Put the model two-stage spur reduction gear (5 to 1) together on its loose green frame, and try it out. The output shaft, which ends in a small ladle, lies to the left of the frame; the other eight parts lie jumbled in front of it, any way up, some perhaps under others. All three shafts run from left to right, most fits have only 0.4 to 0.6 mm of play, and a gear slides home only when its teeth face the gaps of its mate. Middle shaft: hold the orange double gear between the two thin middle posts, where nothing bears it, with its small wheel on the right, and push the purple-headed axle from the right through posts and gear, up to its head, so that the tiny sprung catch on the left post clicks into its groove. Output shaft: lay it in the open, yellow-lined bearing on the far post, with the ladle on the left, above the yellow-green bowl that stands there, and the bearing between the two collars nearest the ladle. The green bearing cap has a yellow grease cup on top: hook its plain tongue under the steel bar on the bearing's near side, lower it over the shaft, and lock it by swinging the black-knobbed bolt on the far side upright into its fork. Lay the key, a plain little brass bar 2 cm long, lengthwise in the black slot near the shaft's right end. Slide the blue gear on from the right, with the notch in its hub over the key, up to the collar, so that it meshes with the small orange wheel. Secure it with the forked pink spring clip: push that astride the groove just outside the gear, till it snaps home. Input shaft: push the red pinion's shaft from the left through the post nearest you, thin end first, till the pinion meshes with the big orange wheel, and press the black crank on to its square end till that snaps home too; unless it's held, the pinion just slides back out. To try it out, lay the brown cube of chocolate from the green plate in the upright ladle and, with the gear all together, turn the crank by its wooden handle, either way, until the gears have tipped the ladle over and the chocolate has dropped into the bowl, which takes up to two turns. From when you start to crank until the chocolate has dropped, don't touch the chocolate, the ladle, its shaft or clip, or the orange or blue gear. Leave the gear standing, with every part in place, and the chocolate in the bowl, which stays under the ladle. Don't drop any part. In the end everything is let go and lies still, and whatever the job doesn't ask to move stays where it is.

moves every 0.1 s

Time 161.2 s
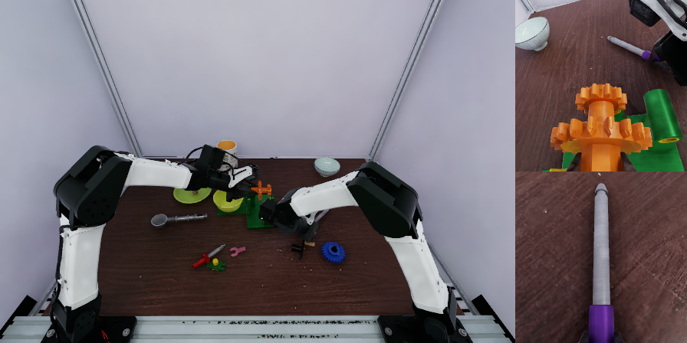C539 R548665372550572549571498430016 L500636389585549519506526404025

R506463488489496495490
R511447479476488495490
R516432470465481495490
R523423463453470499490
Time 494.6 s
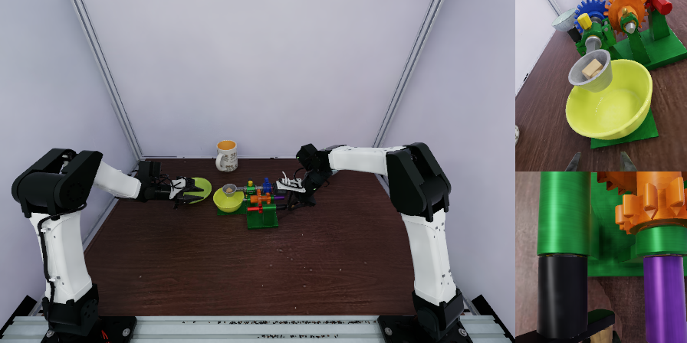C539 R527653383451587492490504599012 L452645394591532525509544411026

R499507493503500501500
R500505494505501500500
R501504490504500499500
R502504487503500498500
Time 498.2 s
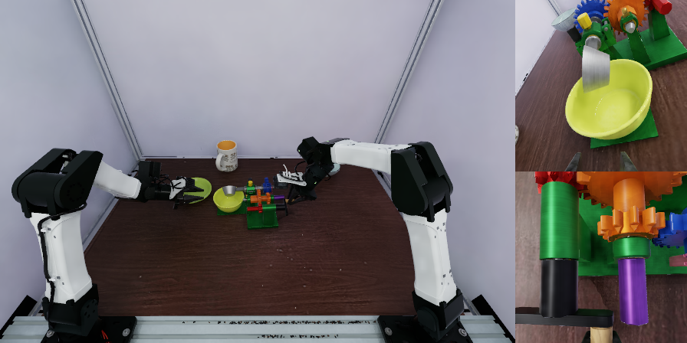C539 R527647386451587494492502600013 L452645394591532525509544411026

R499509501
R500507501
R500506501
R500506501
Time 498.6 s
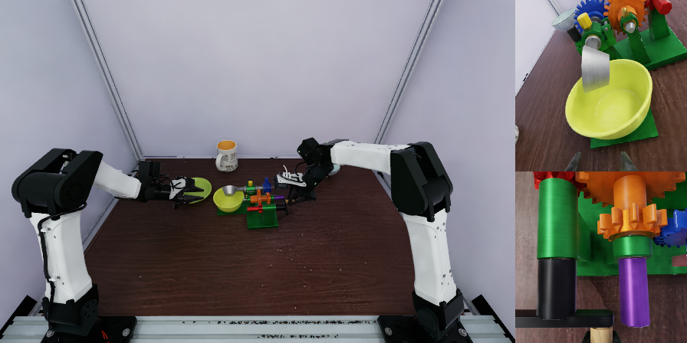C539 R527648386450587494492502600013 L452645394591532525509544411026

R500506501
R500505501
R500504501
R500502501
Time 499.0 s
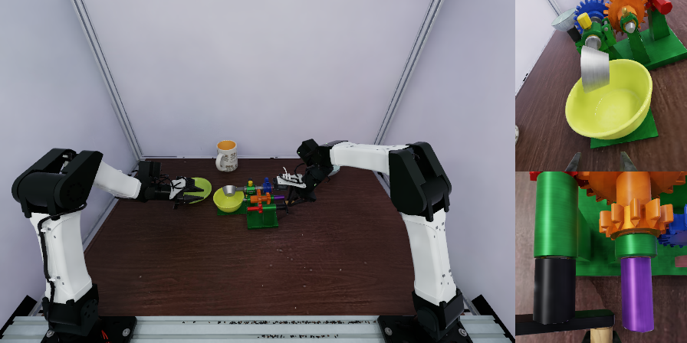C539 R527649386451587494490501600013 L452645394591532525509544411026

hold
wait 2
R499501501
R499501501
R498504501
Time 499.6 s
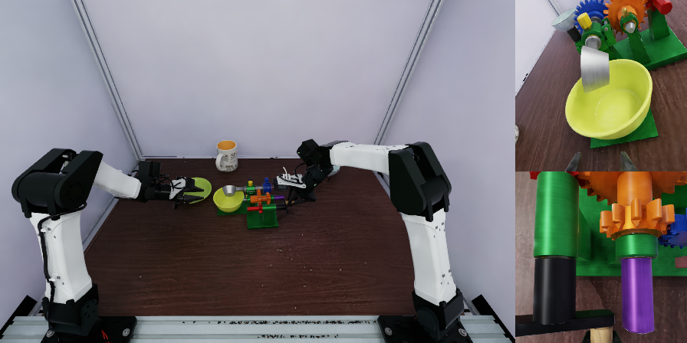C539 R527649386451587494490501599013 L452645394591532525509544411026

R497506501501500500500
R497508499
R497510499
R498509497
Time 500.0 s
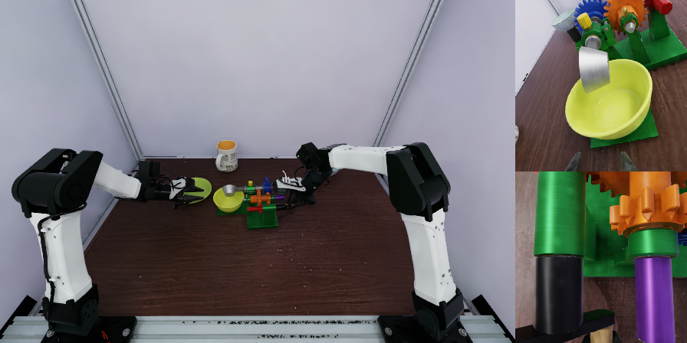C539 R527652384451587493489502599013 L452645394591532525509544411026

R498508496
R499506495503501500500
R500506493503502499500
R500506488
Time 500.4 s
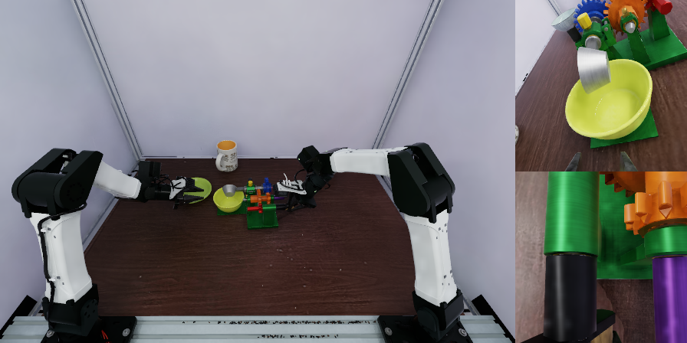C539 R527653383449586494489500599013 L452645394591532525509544411026

R501506484
R502503482500501497500
R502501480499501497500
R502498478498501496500
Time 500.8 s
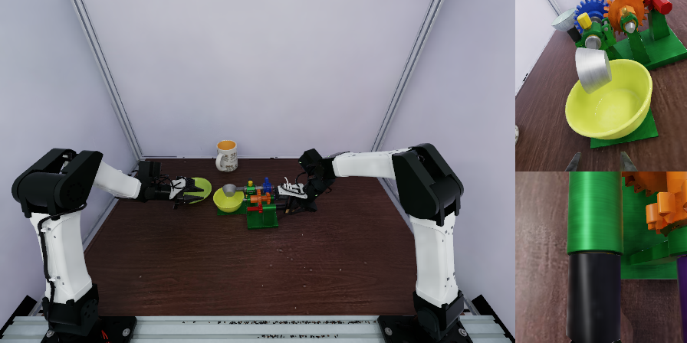C539 R527654380449586497490498599013 L452645394591532525509544411026

R502495478497500496500
R503491478497500497500
R503488479496500497500
R503485479496500497500
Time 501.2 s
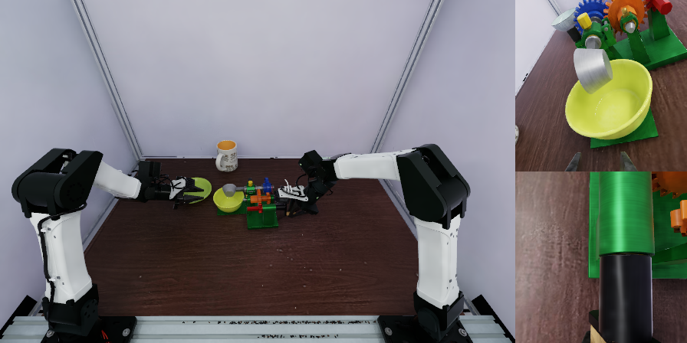C539 R528653377450586496489498599013 L452645394591532525509544411026

R503482481496501497500
R502479485497501498500
R502476487497501498500
R502474492
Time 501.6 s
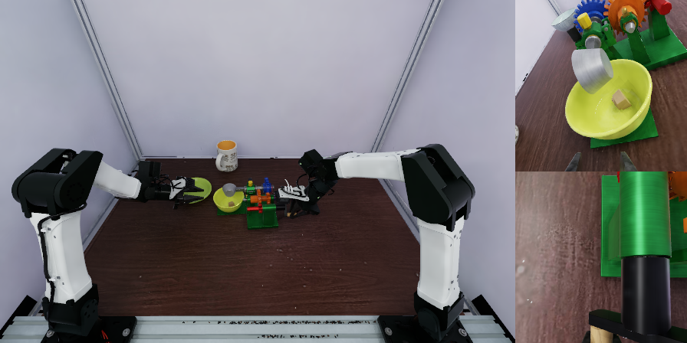C539 R528651374451587494489500599013 L452645394591532525509544411026

R502472496
R501471500
R499470504
R499472509501501501500
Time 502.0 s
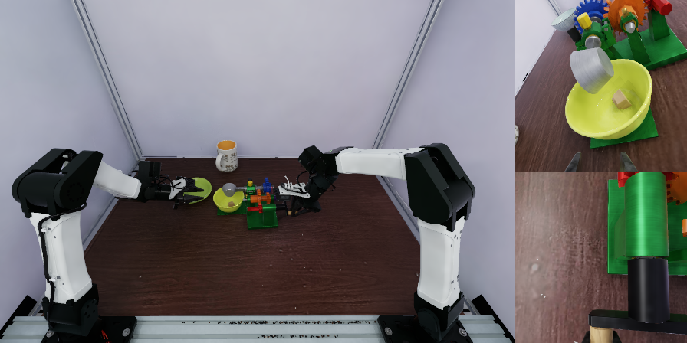C539 R529647373453588491489504599013 L452645394591532525509544411026

R498474513
R498478518503501502500
R496482520503501502500
R496488523504501503500
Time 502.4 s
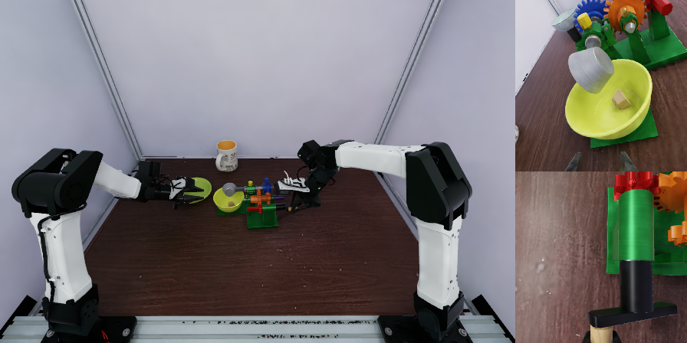C539 R528644374454588489488507599013 L452645394591532525509544411026

R495489527505502503500
R494491532507502504500
R493492536509502504500
R493494539511502504500
